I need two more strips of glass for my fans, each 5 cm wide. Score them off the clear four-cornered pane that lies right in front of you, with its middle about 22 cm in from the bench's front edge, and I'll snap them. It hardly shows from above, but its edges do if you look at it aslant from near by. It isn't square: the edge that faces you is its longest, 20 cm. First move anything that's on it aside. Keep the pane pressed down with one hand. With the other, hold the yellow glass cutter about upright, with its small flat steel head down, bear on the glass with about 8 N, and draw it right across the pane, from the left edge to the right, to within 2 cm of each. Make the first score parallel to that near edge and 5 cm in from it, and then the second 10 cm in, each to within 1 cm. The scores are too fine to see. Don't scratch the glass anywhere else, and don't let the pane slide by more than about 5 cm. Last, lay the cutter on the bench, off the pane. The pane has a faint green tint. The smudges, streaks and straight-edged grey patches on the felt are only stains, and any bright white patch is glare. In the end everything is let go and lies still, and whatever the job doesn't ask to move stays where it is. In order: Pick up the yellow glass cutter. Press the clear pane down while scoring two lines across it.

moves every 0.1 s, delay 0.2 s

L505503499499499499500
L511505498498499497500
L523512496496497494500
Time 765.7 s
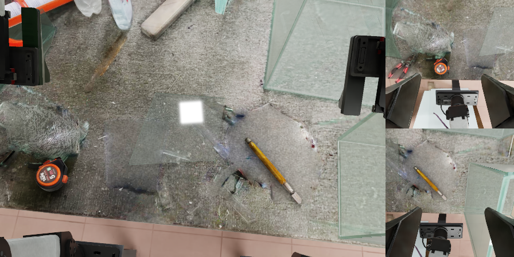C571 R568625303504587549600498494087 L433625315506588547600498492087

L535516495495496491500
L532513495496496492500
L533510495497494491492
L535509494498492491492
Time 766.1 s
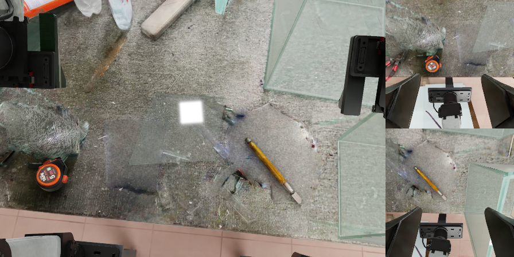C571 R568625303504587549600498494087 L439630314510591541599493493087

L542513493496492490494
L531507494498493492500
L530507495498492492495
L533508495497491492495
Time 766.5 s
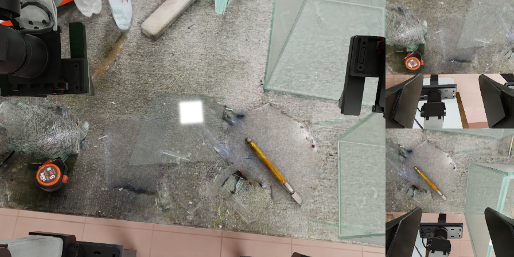C571 R568625303504587549600498494087 L450635312515593535599485498080

L542513492494492491500
L531508494496493492500
L530510495495492493495
L534513495494492492495
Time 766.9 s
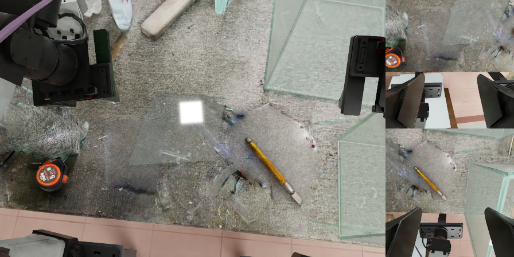C571 R568625303504587549600498494087 L461639310518593531598480504075

L543517493492492492500
L533514495493494493500
L533514497492493494500
L536516497491492494500
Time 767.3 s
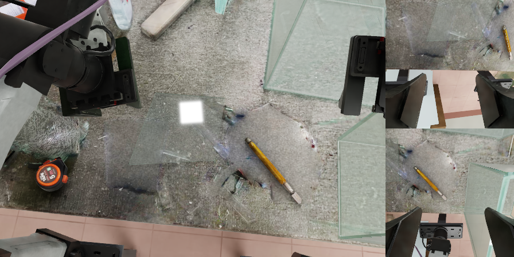C571 R568625303504587549600498494087 L470643308521594527596475511071

L544520494489492494500
L534517494490493495500
L533516494490492495491
L535516493490492495491
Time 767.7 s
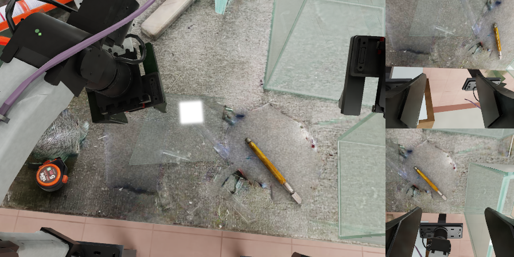C571 R568625303504587549600498494087 L481648307524595521595473518071

L542520491488492495495
L533517492490494496500
L532517493489492497496
L535517492489492498495
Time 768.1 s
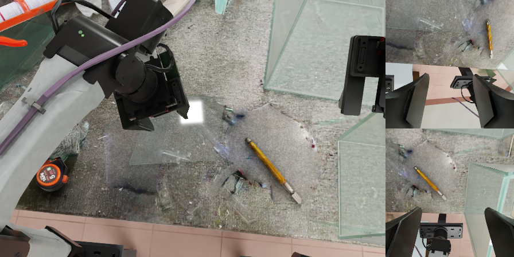C571 R568625303504587549600498494087 L491653306525596514592472526063

L543520490487492498500
L534513493490494498500
L535509495491492498495
L537506496492491497495
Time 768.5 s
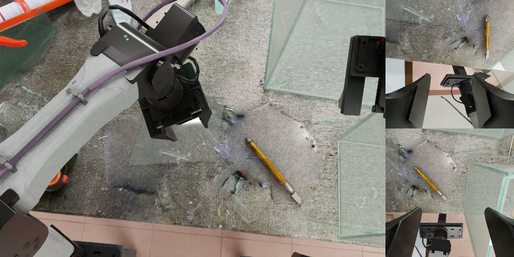C571 R568625303504587549600498494087 L500661303524597505591476534059

L545510494490491498500
L535509493491493499500
L534510494491493500500
L535510493491492500500
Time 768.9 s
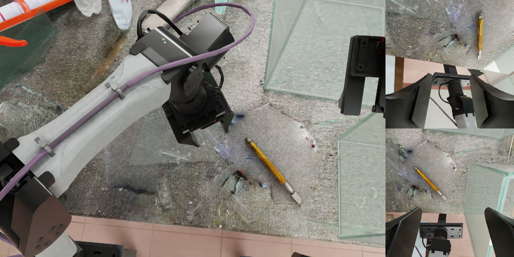C571 R568625303504587549600498494087 L511665302523597500589479541054

L542512492489491501500
L532510490490493501500
L531511489489493502492
L531512488489492504492
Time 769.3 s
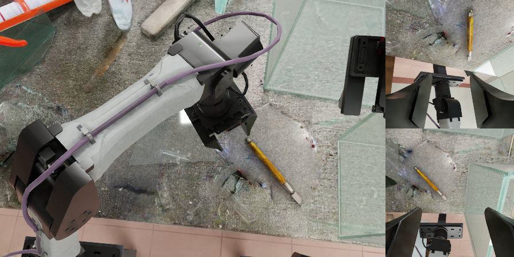C571 R568625303504587549600498494087 L522670301523597495586482548054

L539514488488491505494
L527513484488494505500
L520516482487494506500
L515516484488493507500
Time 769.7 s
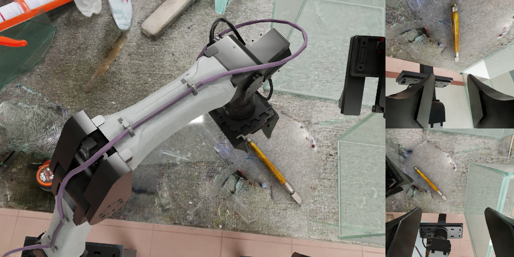C571 R568625303504587549600498494087 L534674301523597492583485554047

L517517487489493507500
L514515484490495506500
L508515483490497506500
L503513485491497505500
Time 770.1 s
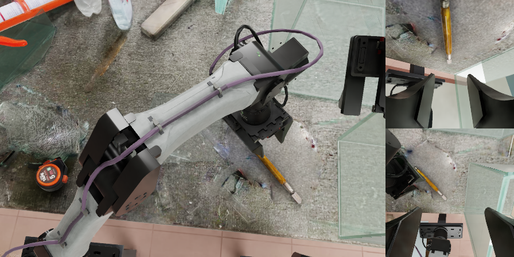C571 R568625303504587549600498494087 L541680300520597487580491559046

L502512488492498505500
L501512488493498504500
L502511488494499504500
L501509488494499503500
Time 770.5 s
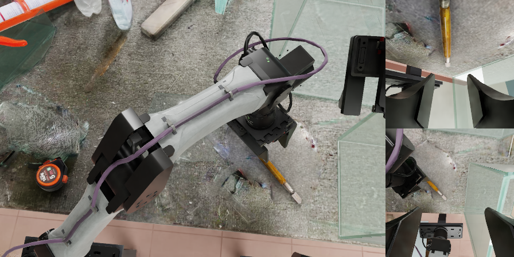C571 R568625303504587549600498494087 L543684299519597485579495561046

L501511488494500503500
L500513489495500503500
L500514490495500503500
L499512490495500503500
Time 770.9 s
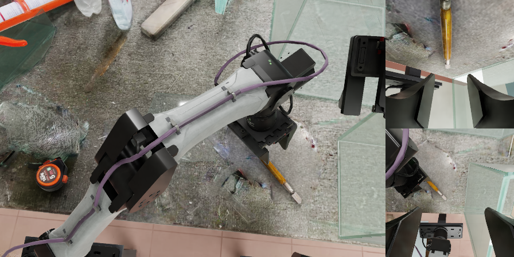C571 R568625303504587549600498494087 L543685299518597484578496562046

L498512489495500503500
L497511488495500503500
L497511488495500503500
L498508489495500503500
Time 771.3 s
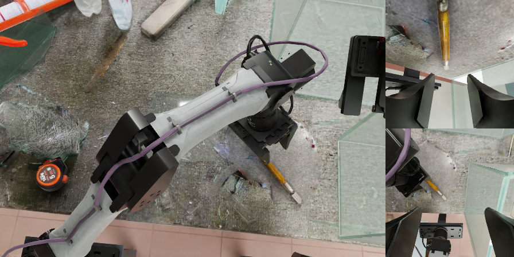C571 R568625303504587549600498494087 L544686299518597484578495562046

L499506489495500503500
L498506490495500503500
L497505492496500503500
L496502495497500502500
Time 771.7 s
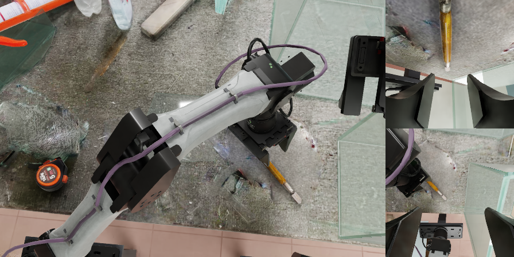C571 R568625303504587549600498494087 L544688298518597483578497562046

L496499497
L497499498
L497499499
hold
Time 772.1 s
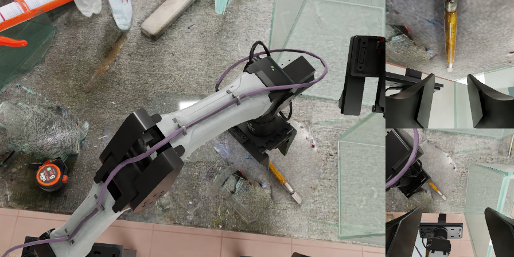C571 R568625303504587549600498494087 L544689296516597480579500562046

hold
hold
hold
L501502501
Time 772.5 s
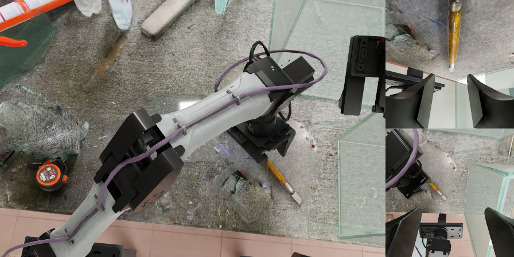C571 R568625303504587549600498494087 L543689296515597479579501562046

L501506500
L503515500
L504525499
L507531499
L509535500
L510531501502500498500
L510526502503500497500
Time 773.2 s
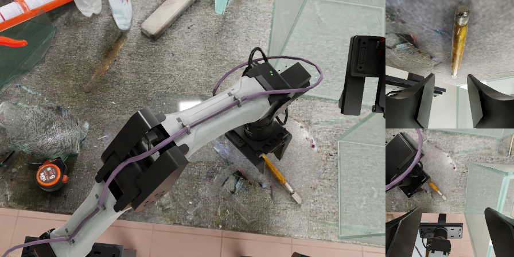C571 R568625303504587549600498494087 L542695295513597478578504562046

L509518503503500497500
L508514503503500497500
L507510503502500497475
L506509502502500498475
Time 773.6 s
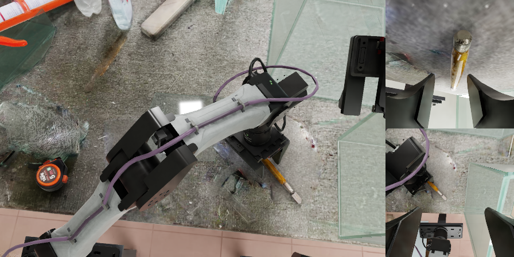C571 R568625303504587549600498494087 L543701294513597478578503562046

L505507502502500498484
L504507501
L504507501
L504506501
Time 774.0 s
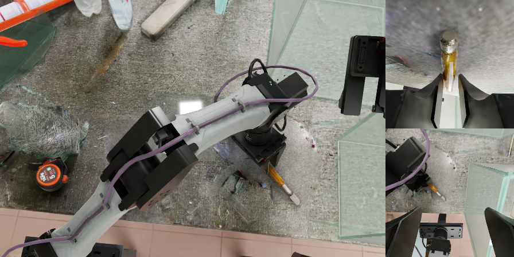C571 R568625303504587549600498494087 L544702295514597479578502562021

L504504501501500499479
L503503501501500499479
L501503500501500500486
L500503500500500500486
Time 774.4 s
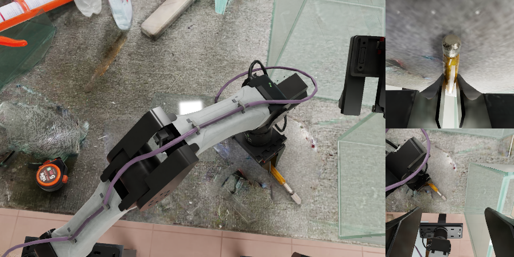C571 R568625303504587549600498494087 L544702295516597479578501562015

L500503500500500500486
L500503500
L500503500
L500498500
L500493500
L497481498502501500490
L494469496504503500490
L483460489510507498490
L473450482517510497490
R494503501 L462444477526515494490
R489505503499499501500 L463442481534518488490
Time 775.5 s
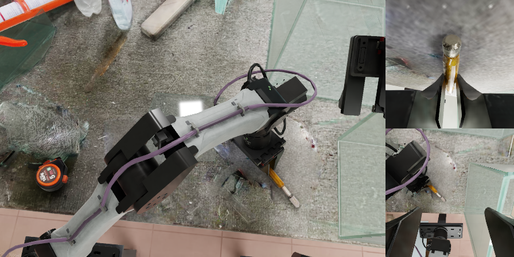C571 R568625303504587549600498494087 L541702291513597480579502561015

R474512506498499503494 L462448484538519486490
R463516510498499504494 L463455487540519485490
R450523514496500506489 L465458498542517485490
R444524516496502506492 L465458506542516486490
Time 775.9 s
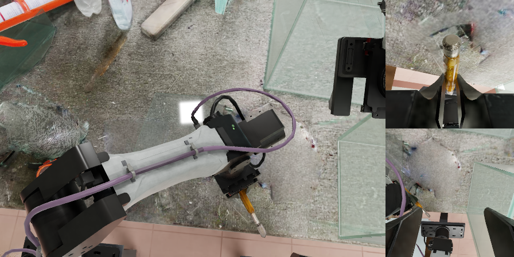C571 R563627304501589546600500498084 L524691278516599500588486545015

R442526519496503506488 L465455524544514487490
R441530522495504505493 L464454536546512488490
R442533523495505504489 L460454547548510492490
R442533523495505504492 L457454553548508496490
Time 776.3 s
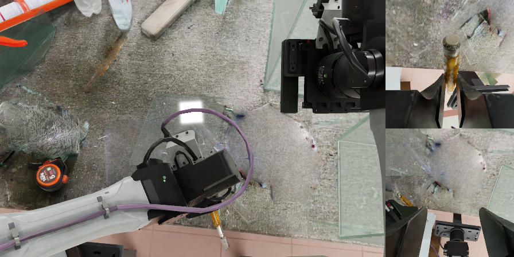C571 R541636308492592540600506505068 L506683274531590532591463517015

R448536524493504503485 L455451558549504500490
R453540527492504503489 L454450558550502503490
R463548530490502503480 L452449556549499507490
R468550533489501503485 L449448555549495510490
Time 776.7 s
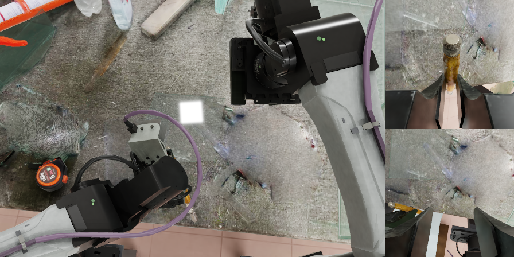C571 R525646313489594532599509506054 L493678284536573558591458497015

R472551534488499505476 L449447553546491513490
R471552535487498506485 L449447551545489514490
R472552532486497507478 L457454544538488512490
R473552530486497507487 L463461537533489509490
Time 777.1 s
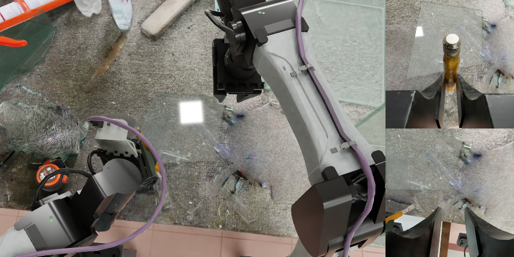C571 R517665322490598517599510504027 L478672297528550582595472484015

R478550523488496507488 L477470527526492504490
R482547516489496506500 L486476520521494500490
R488539508492497505494 L494474515518496497490
R492532506495498505500 L496472513516496495490
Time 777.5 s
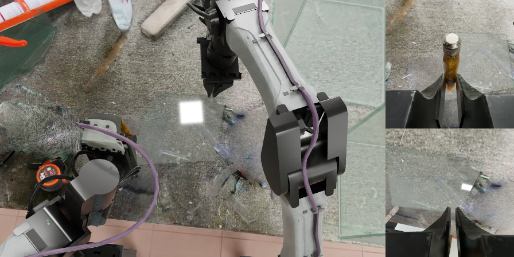C571 R510684332485599504599515505004 L468673305518535592598488486015

R495522502498499504500 L497469512514495494490
R498517501498499503500 L496470511512495495490
R500515497497499502500 L496470511511495495490
R501511496496499501500 L495471510511496495490
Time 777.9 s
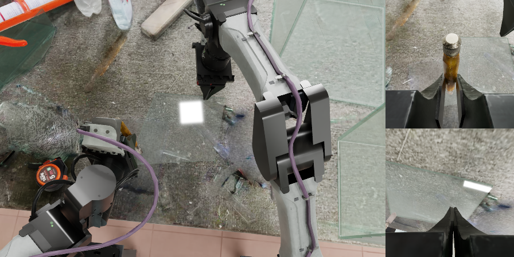C571 R507692335482598501598518506000 L468673306518530594598489485015

R501511495496499501500 L496472509510496496490
R502510494495499501500 L496473509510496496490
R502510494495499501500 L496477508508496496490
R502510493495499501500 L497480506507497496490
